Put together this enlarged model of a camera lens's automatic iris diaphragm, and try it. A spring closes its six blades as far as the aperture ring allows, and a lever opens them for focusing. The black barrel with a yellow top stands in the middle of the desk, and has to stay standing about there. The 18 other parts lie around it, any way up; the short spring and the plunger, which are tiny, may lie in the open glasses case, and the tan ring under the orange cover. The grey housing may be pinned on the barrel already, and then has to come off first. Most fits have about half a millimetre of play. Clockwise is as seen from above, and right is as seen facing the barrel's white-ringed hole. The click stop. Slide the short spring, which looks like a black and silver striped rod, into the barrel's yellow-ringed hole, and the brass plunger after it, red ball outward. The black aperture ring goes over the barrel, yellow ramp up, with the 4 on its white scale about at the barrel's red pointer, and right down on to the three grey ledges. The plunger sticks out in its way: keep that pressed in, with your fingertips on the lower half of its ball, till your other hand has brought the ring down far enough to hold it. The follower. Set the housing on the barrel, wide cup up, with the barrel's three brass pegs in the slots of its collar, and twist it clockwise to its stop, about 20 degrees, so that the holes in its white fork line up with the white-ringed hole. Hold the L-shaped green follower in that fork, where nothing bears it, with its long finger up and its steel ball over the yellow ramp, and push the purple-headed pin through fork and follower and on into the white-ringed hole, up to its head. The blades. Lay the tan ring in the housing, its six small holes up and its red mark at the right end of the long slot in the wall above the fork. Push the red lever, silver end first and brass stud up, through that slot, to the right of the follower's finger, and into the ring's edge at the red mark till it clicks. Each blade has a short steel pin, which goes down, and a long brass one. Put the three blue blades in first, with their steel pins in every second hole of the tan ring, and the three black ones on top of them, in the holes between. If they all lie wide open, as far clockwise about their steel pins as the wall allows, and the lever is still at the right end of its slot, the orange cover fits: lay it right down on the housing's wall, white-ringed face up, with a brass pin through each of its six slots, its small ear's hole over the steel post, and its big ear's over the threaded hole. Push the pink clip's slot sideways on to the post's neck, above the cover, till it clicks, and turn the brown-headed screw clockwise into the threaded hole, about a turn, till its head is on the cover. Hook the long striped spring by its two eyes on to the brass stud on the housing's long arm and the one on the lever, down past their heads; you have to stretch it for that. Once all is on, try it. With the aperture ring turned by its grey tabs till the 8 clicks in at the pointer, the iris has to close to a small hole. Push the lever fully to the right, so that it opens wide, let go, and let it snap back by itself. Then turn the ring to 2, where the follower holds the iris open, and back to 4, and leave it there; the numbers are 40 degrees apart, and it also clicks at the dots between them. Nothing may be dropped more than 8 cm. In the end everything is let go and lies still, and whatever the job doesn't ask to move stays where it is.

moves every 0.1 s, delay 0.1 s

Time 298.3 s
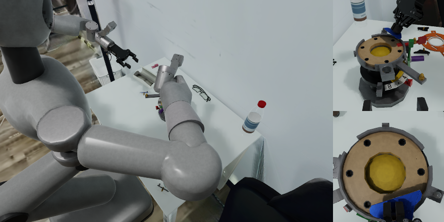C551 R505673414514583554596502472005e510603300 L459659452579531447444500417050e338607465

R494504503500499499496
R494504503
R494504503
R495503502
R497502501
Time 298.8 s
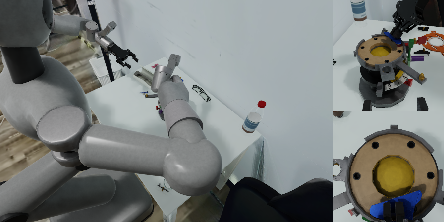C551 R503674415515583554596501473005e511604303 L459659452579531447444500417050e338607465

R498502500
R499502499
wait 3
R499504499498500501496
R500506499496500501496
R501504500
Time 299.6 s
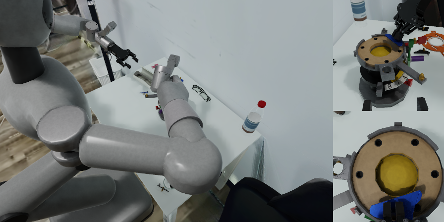C551 R502676415514584553596501473005e511604304 L459659452579531447444500417050e338607465

R500504501498500500496
R501505500496500500496
R501504500497500500496
hold
hold
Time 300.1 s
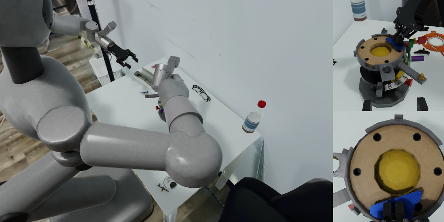C551 R502678415513586549596501473005e511604307 L459659452579531447444500417050e338607465

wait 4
R501501501
R501502502
R500502502
R499502501
R498503500
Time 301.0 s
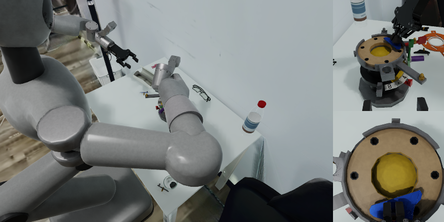C551 R503678416514586549596500473005e511604307 L459659452579531447444500417050e338607465

R497503500
R497503499
R498502499
R499502498
R499502498
R499503498
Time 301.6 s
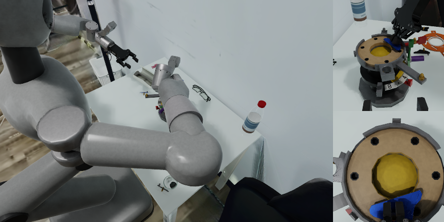C551 R503679416514586549596500473005e512604307 L459659452579531447444500417050e338607465

R499503499
R498503499
R498504499499501501496
R498505498499503501496
R498506498500504501496
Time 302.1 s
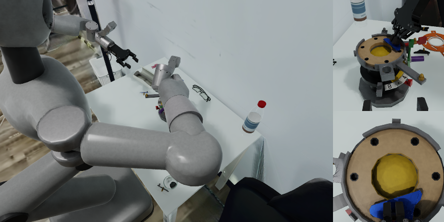C551 R503679416514586549596500472005e512604308 L459659452579531447444500417050e338607465

R497506497499504501496
R497506496499504501496
R497505496
R497505496
R497506496
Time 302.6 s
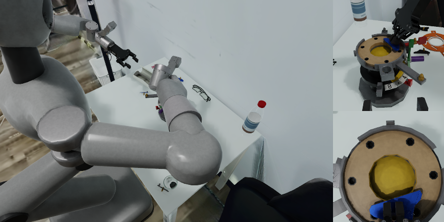C551 R503679416518585549594500466005e512605308 L459659452579531447444500417050e338607465

R497506496
R497505496
R497505496
R497506496
R497506496
R497505496
R497505496
R497505496
R497506496
R497506496
R496505496499499500496
R496504495500497500496
R496503495501496501496
R496502495501497501496
R497502495501498500496
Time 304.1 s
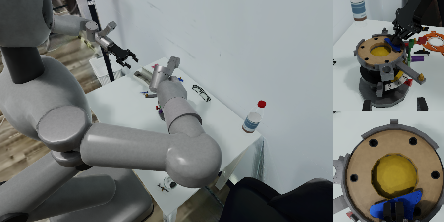C551 R503679416516585551595500470005e511605306 L459659452579531447444500417050e338607465

R497502496501497500496
R499502498
R500502498
R500502499
R501502500
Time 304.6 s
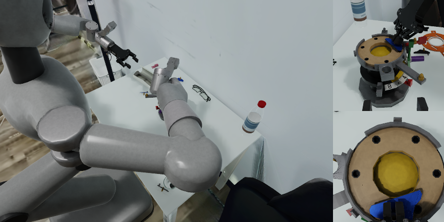C551 R502679415515584553596500472005e511605305 L459659452579531447444500417050e338607465

R500502500
R499503501
R498503500
R498502500
R498502499
